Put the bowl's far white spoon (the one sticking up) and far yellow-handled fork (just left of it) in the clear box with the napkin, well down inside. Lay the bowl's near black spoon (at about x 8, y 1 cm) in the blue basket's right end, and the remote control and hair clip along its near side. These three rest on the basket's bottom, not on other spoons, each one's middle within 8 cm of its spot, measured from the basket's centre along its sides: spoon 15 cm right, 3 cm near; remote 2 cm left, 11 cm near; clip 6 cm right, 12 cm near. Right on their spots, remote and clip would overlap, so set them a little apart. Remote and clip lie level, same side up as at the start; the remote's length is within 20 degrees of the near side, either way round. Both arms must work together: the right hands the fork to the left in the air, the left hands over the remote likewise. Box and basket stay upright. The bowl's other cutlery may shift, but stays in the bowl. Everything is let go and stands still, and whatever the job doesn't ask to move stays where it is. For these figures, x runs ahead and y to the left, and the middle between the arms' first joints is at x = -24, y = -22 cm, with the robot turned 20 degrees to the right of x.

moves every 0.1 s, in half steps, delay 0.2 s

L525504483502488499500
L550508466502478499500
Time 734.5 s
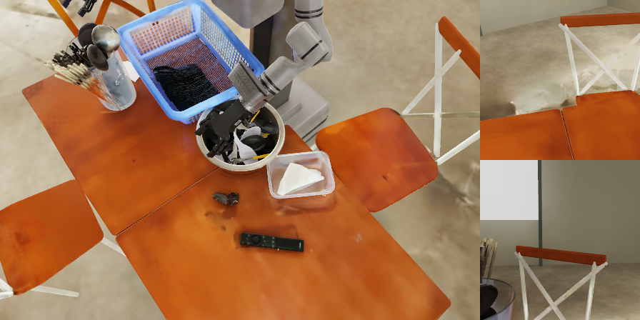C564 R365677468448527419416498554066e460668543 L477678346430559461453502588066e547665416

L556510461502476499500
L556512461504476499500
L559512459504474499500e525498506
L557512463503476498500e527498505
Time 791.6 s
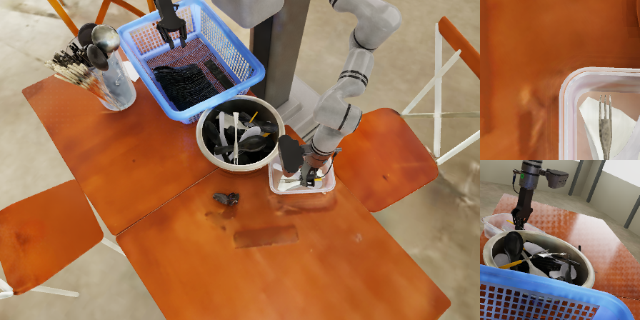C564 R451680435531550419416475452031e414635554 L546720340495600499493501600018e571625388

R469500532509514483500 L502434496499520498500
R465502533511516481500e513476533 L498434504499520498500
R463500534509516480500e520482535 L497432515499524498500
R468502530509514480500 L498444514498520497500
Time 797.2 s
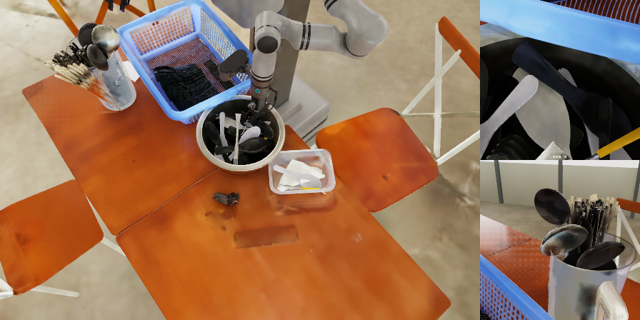C564 R400678471488550414401499513031e442624582 L513714386497600494567507574009e568631388

L501502502502500499492
hold
L498492501490500487492
L497482505480500478492
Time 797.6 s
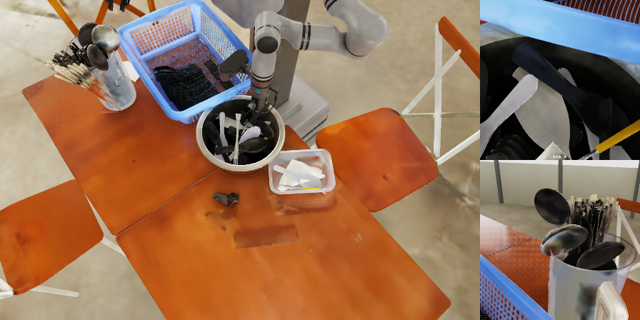C564 R400678471488550414401499513031e442624582 L513714386497600494567506574009e564631387

L487476506476506476492
L487476503475506474492
L495472497477504477492
L501468492482504481492
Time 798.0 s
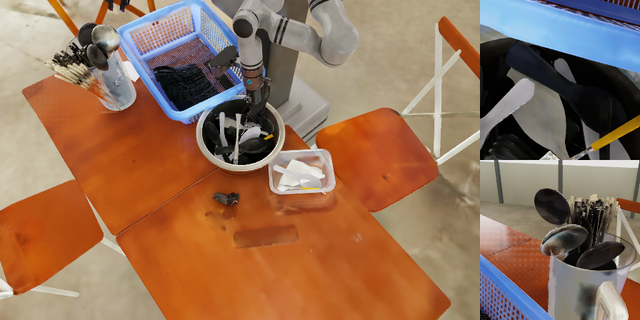C564 R400678471488550414401499513031e442624582 L513710386516596478567506574009e550632383

L517464479488502484492e458454479
L526462475491502489492e482434474
L530456464488500491492
L529458469489500489492
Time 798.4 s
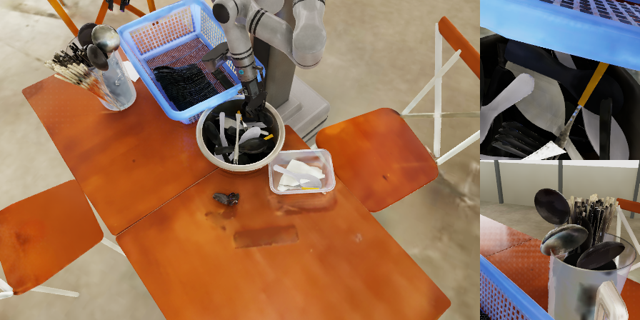C564 R400678471488550414401499513031e442624582 L516702383526591468568506573009e537629380

L514444476493500491492e480436485
L495430481495500494492e475416484
L476418483
L465416492
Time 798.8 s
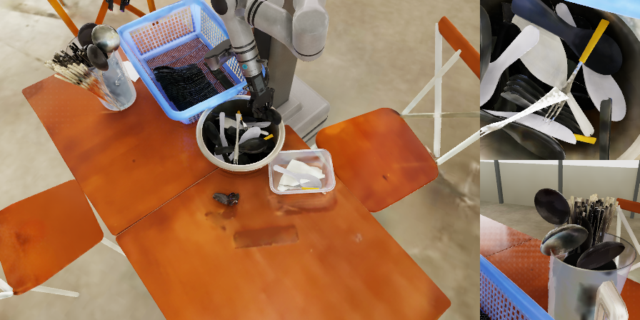C564 R400678471488550414401499513031e442624582 L520691378532588464569505572009e534618377

L478450497
L493484498e496472501
Le502480499
hold
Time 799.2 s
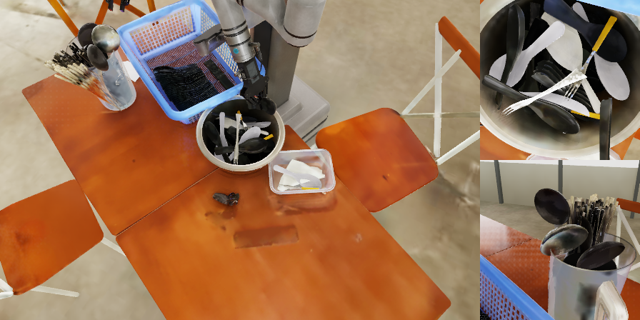C564 R400678471488550414401499513031e442624582 L515681378532587463569505572009e530608376

hold
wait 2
L478502520502492506492
L455502540506482511492
L444502549507482512492
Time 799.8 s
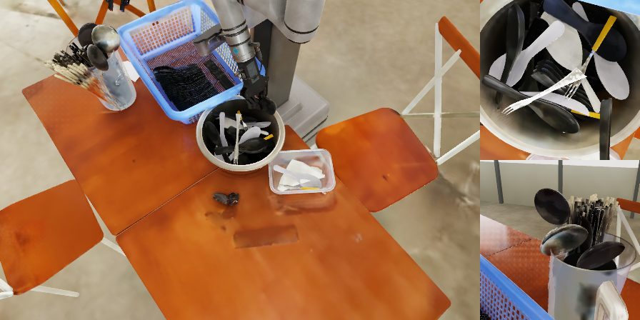C564 R400678471488550414401499513031e442624582 L513681380532588465565507576009e527606377

L447500549507482512492e457472511
L446500551509482511492e459464512
L445498543506482511492
L446500548506482511492
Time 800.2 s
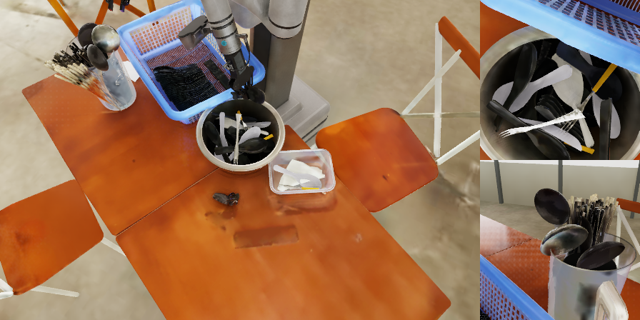C564 R400678471488550414401499513031e442624582 L503681389529592473553508584009e520604379

L447502552507482512492
L447502549507482512492e468488515
L447502549506482511492e468488515
L444500549506482511492
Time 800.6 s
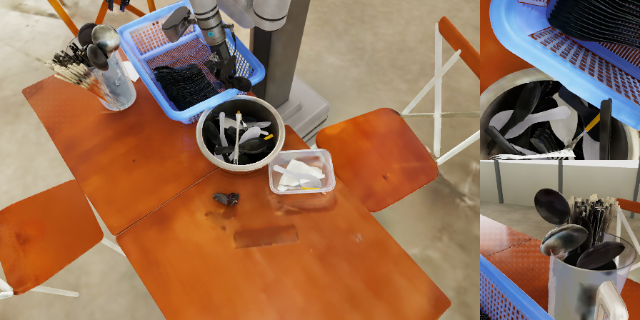C564 R400678471488550414401499513031e442624582 L492681398524595481540508592009e513603381

L447500549509484511492
L447502549507482512492
L446502551507480512492
L447502549507484512492
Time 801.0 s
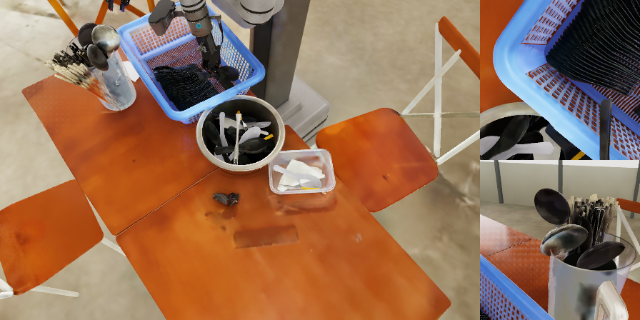C564 R400678471488550414401499513031e442624582 L481681407519598488524507597009e507602384

L449504548506482511492
L446506551507480512492
L449506548507484512492
L452510548506484511492
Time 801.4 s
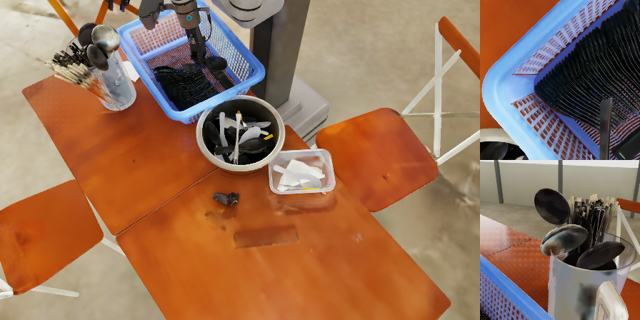C564 R400678471488550414401499513031e442624582 L471682418512599495509504600009e502603388

L448512551507480512492
L452512548507482512492e476526519
L452514548506482511492e476530521
L454520552506482511492
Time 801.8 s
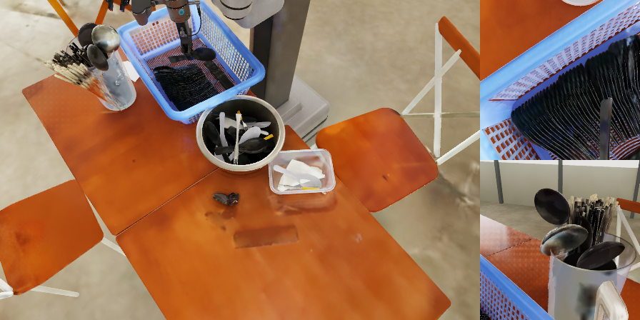C564 R400678471488550414401499513031e442624582 L460683427503600501494499600009e497606391

L454518552507484512492
L456520550507482512492
L454524552506480511492
L457524552506484511492
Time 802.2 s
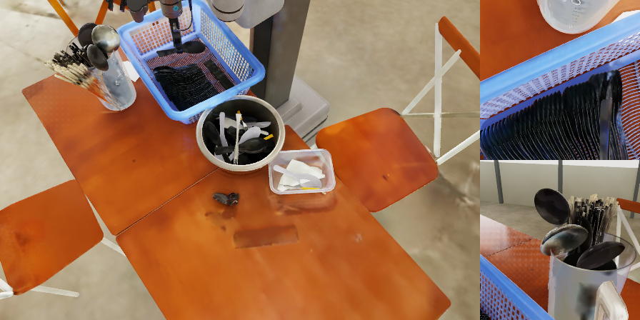C564 R400678471488550414401499513031e442624582 L451687437494600505479493598009e493610395

L457524552506484511492
L457526552506482511492
L458526551506482511492
L461530551507482512492
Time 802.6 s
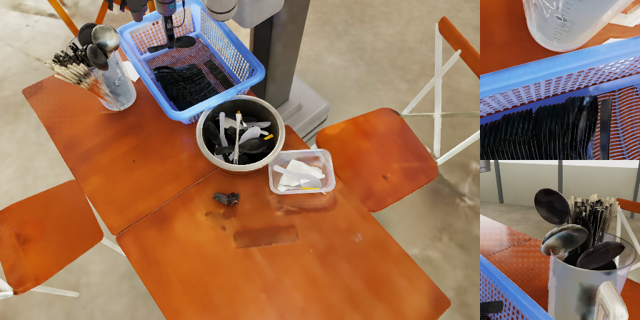C564 R400678471488550414401499513031e442624582 L441692447486599508466487593009e489614401

L460534552506480513492
L469532548506484511492
L477538549503492508492e489538534
L480550546502494503492
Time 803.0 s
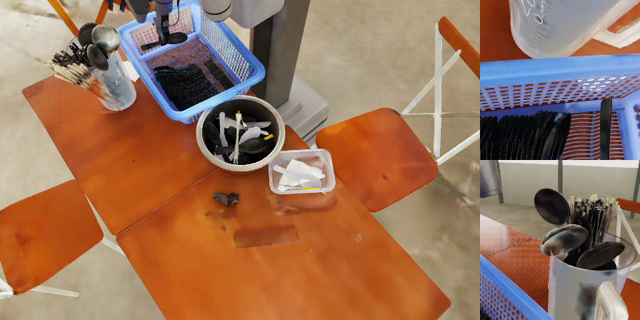C564 R400678471488550414401499513031e442624582 L433698457476597510454480586009e486620407

L487554548503496500492
L495556545
L499560544
L503564543
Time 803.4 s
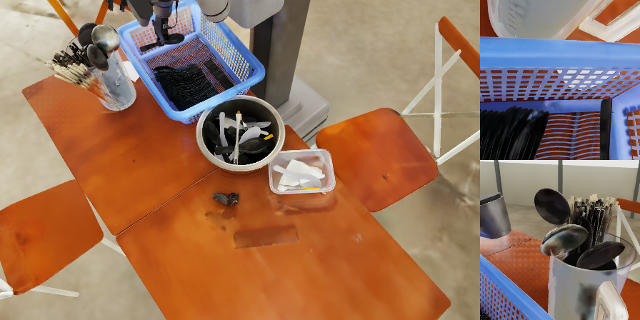C564 R400678471488550414401499513031e442624582 L430708465474596509451478584009e484626414

L503538526e492500519
L504528518e492490509
L497530510
L505536509
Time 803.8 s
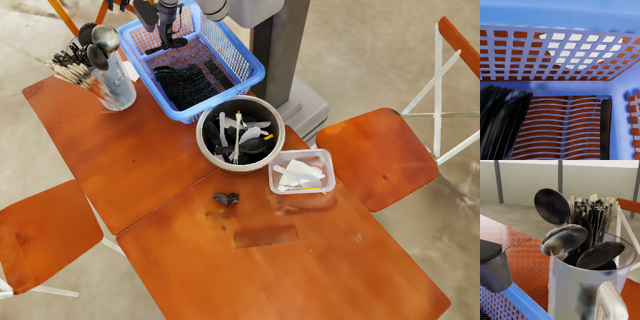C564 R400678471488550414401499513031e442624582 L430718470474596510451478584009e483630419

L507534509
L504520505500502500534
L502506503501502502534e496492501
L501502502501500502527e496488498
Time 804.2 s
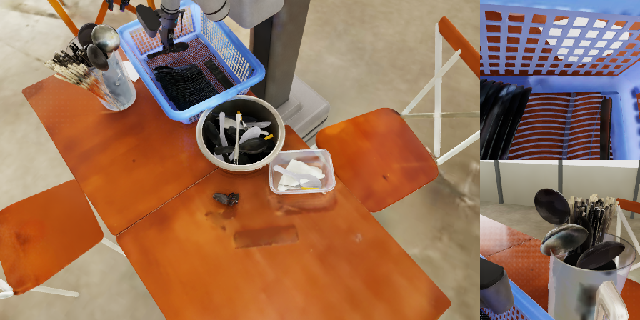C564 R400678471488550414401499513031e442624582 L431724471474596510451478585015e483631420

L499498498500500500509
hold
hold
hold
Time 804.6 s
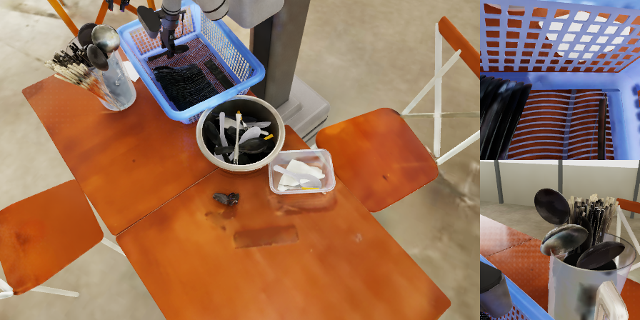C564 R400678471488550414401499513031e442624582 L431724471474596510451478584041e483629419

hold
L501456489500496503500
L504410476500494503500
L514400453498492504500
L529410436498490504500
L536436436498492504500
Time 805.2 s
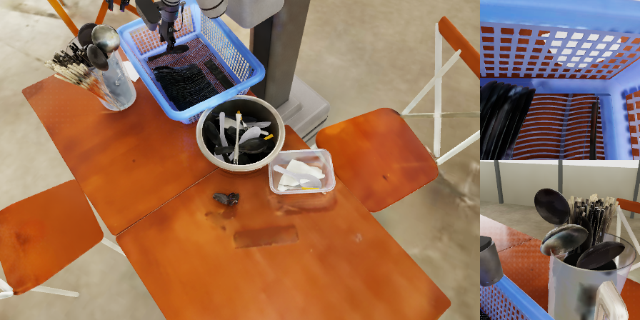C564 R400678471488550414401499513031e442624582 L433710468472595510449477583041e484623414

L536456439498492504500
L539466446500494503500
L523478464
L524480463500494500500
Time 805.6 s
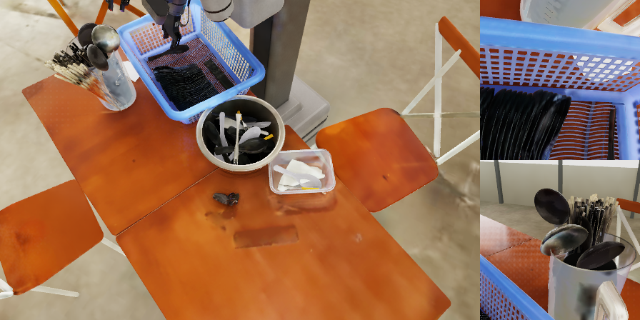C564 R400678471488550414401499513031e442624582 L441699456469595508446476580041e488617402

L535472457501494502500
L541468445500494503500
L526480462
L525482460498494501500
